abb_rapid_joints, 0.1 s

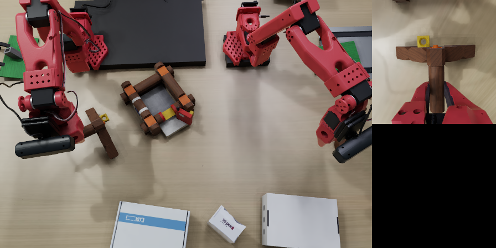R joints -7 5 8 76 -157, 196 -173 64, 0 -1 -100, 89 46 0, 19. L joints -28 24 -16 74 97, 225 318 60, 12 6 -99, 55 -84 2, 31. Camera 408 37 641, -36 1 -93, 4 100 -1
T_ROB_R: MoveAbsJ [-6.6,5.2,8.5,76.3,-156.7], vmax, fine, tool0;
T_ROB_R: g_MoveTo 18.9;
T_ROB_L: MoveAbsJ [-28.1,24.5,-16.2,73.8,97.2], vmax, fine, tool0;
T_ROB_L: g_MoveTo 30.8;

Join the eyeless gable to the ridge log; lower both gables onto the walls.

T_ROB_R: g_MoveTo 5.8;
T_ROB_L: MoveAbsJ [-32.1,24.9,-15.9,75.4,97.8], vmax, fine, tool0;
T_ROB_L: g_MoveTo 30.9;
